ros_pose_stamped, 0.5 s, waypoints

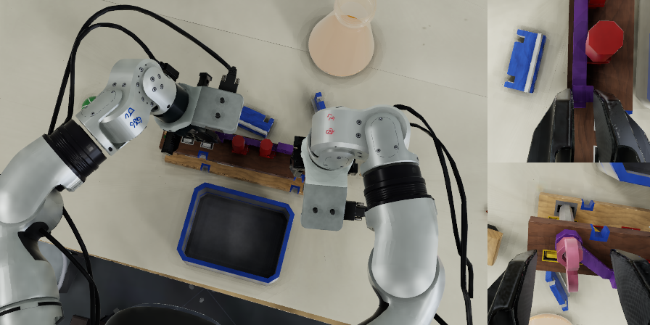R 319 -96 111, -1 3 -100, -12 99 3, 46. L 346 49 92, -2 -50 -87, -100 3 0, 12. Camera 102 -44 918, 25 6 -97, 22 -98 0
right_pose: {position: {x: 0.3185, y: -0.0963, z: 0.1106}, orientation: {x: 0.059, y: -0.998, z: -0.013, w: 0.004}}
right_gripper: {position: 0.0456}
left_pose: {position: {x: 0.3463, y: 0.0490, z: 0.0919}, orientation: {x: 0.674, y: -0.692, z: 0.179, w: 0.186}}
left_gripper: {position: 0.0120}

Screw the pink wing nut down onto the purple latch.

right_pose: {position: {x: 0.3209, y: -0.0992, z: 0.1121}, orientation: {x: 0.055, y: -0.998, z: -0.008, w: 0.000}}
right_gripper: {position: 0.0460}
left_pose: {position: {x: 0.3463, y: 0.0490, z: 0.0899}, orientation: {x: 0.674, y: -0.692, z: 0.175, w: 0.190}}
left_gripper: {position: 0.0000}
